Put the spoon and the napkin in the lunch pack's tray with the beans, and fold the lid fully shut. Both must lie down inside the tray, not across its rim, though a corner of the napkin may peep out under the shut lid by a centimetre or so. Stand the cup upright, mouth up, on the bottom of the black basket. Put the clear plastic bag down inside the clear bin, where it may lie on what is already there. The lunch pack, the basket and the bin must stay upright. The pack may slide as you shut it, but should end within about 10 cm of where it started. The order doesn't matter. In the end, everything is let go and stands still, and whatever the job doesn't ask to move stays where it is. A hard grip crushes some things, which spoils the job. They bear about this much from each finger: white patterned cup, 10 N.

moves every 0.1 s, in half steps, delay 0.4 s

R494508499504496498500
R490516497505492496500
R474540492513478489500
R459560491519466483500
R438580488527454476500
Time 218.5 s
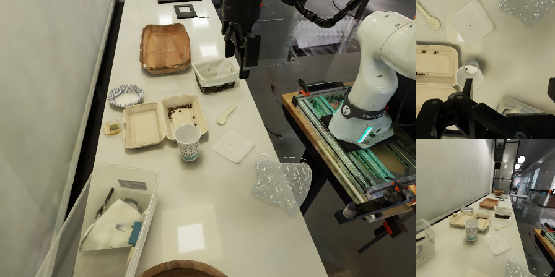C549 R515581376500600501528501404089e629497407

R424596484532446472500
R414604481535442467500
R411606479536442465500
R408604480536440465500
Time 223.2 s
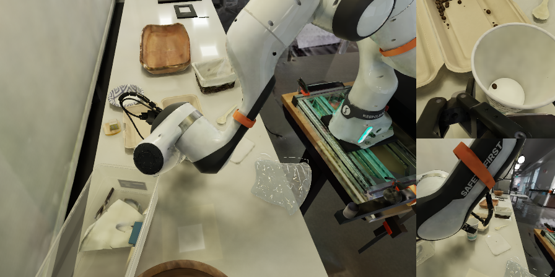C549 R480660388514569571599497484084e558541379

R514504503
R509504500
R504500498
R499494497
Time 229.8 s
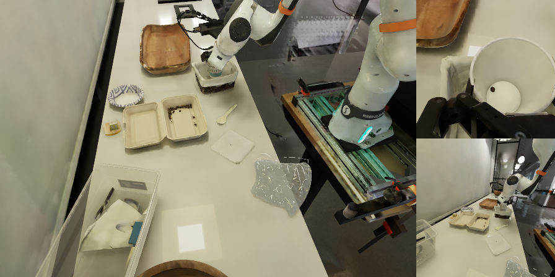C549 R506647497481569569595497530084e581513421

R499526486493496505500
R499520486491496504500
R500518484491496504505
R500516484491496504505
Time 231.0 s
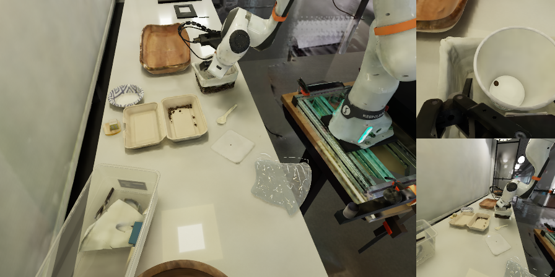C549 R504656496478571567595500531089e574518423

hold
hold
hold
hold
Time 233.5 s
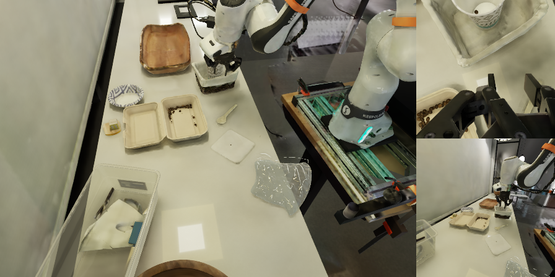C549 R511640458496595532596512475041e598503414

R532560444472524500500
R524538465482512499500
R519522479488504500500
R516510484491500500500
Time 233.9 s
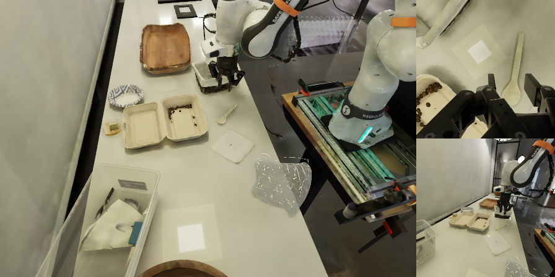C549 R516650444500600508586504449041e596503413

R517506487493498501500
R517506487494498499500
R517506487494498499500
R516504488
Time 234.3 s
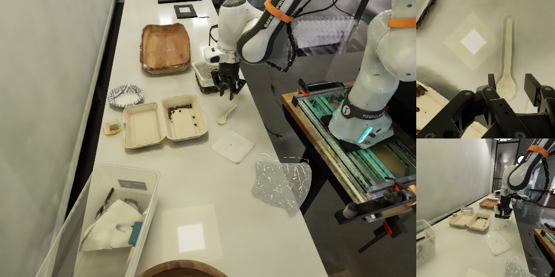C549 R517654441500600503582502443041e593505413

R511502493
R507500495
R504498498
R501496498
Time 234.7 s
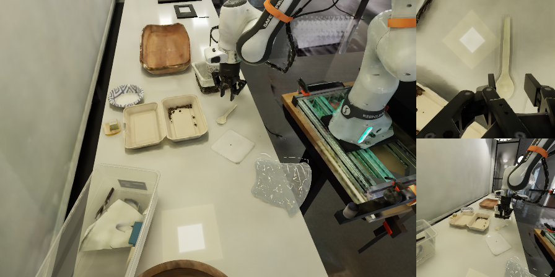C549 R518655440500600501583500444041e593505414

R500496500
R500496500
R500496500
hold
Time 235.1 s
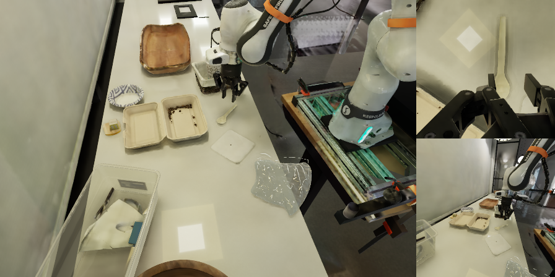C549 R519655440500600500583499444041e593505414

hold
hold
hold
hold
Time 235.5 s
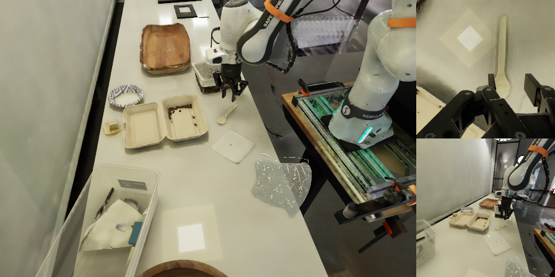C549 R519655440500600500583500444041e593505413

R500512500
R500522500
R500556500
R497588501
R496612502
R495624504
R492604507
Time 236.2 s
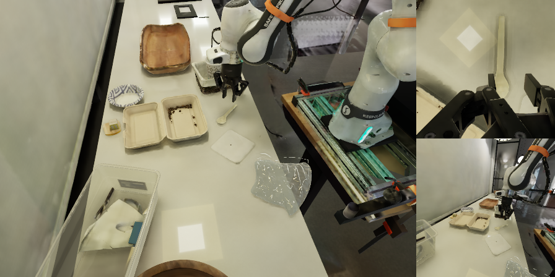C549 R519656439500600499583500444041e591506414

R484580507
R479552509
R477534508
R480522507502500501460
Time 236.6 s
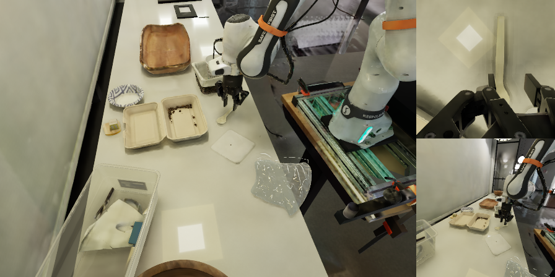C549 R521667439500600499583500444041e584509415

R484516504502500501460
R486514504500500500463
R486514504500500500473
R486514504500500500484
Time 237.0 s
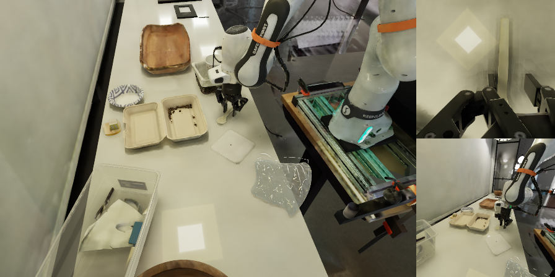C549 R521674439500600500583500444040e578514417

R489514503500500500489
R492514502500500500489
R497514501501500498489
R500514500
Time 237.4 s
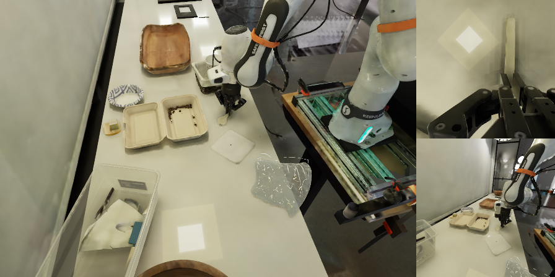C549 R520674439500600500582500443011e577514417

R500514500
R500514500
R500514500
R500502500
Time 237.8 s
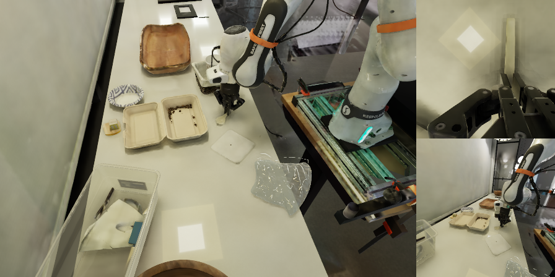C549 R518674440499600500582501443011e578514416

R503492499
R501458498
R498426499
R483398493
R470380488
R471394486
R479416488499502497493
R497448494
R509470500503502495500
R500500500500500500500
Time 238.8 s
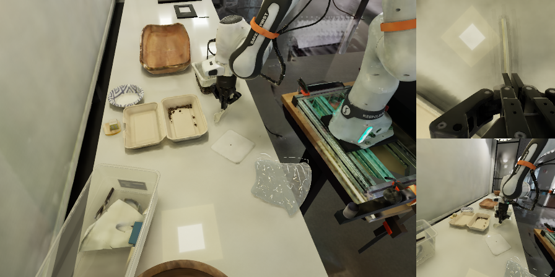C549 R512663439498600499583501444000e583510415

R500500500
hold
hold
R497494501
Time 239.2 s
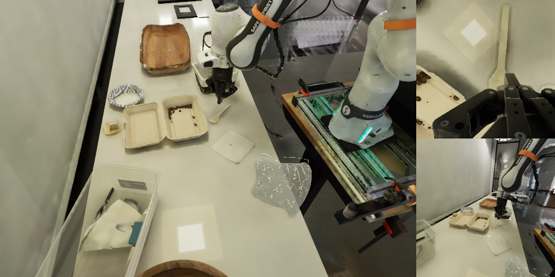C549 R510658438497600499583501445000e586508414

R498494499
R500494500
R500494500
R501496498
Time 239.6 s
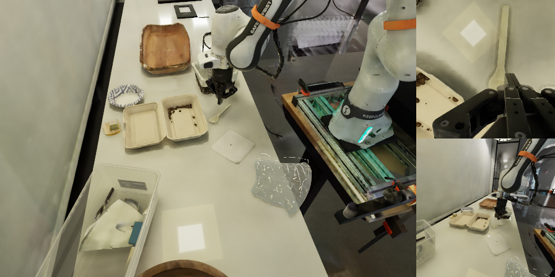C549 R510659438498600499583501445000e586508414

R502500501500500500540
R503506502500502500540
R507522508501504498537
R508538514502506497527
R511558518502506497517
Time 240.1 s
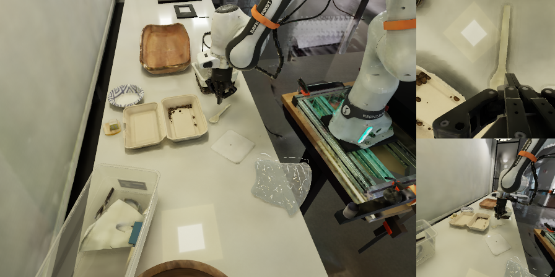C549 R510659438498600499583501445004e585508414

R510572519503508495508
R504576516502506497500
R499572511
R494560506
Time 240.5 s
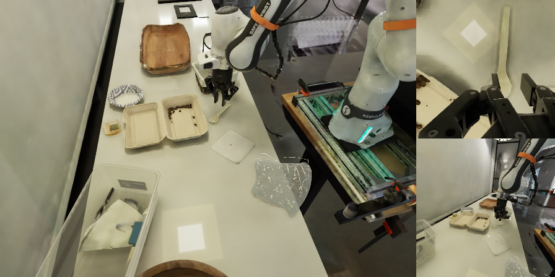C549 R510660439498600499583501444037e584509414

R494548503
R494534503
R494524503
R496514502500500500460
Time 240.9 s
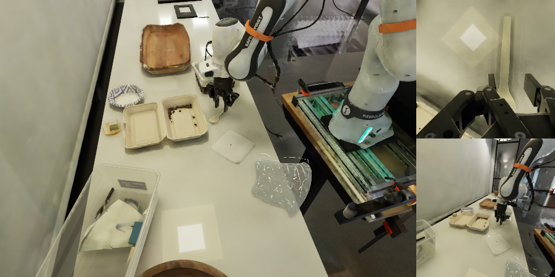C549 R512670441499600500581500442041e578514415

R496510502500500500460
R497506501500498500464
R497506501500498500474
R499506502500498500484
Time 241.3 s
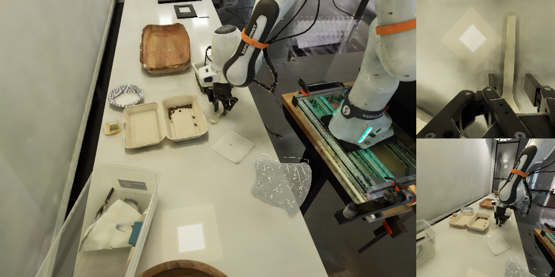C549 R512675441500600500581500441039e574517416

R499506502500500500489
R499506502500500500489
R499506502500500500489
R499506502
